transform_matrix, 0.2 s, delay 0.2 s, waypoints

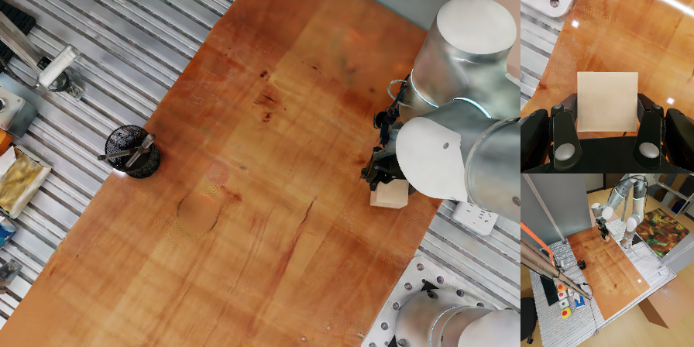R 225 -180 69, -16 30 -94, 89 46 0, 59. Camera 350 87 1069, 10 -15 -98, -84 -55 0
matrix: -0.429 0.889 -0.159 0.225 0.837 0.458 0.301 -0.180 0.341 -0.004 -0.940 0.069; gripper: 0.059

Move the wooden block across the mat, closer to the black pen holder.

matrix: -0.420 0.894 -0.158 0.247 0.841 0.448 0.304 -0.185 0.343 -0.005 -0.939 0.070; gripper: 0.019
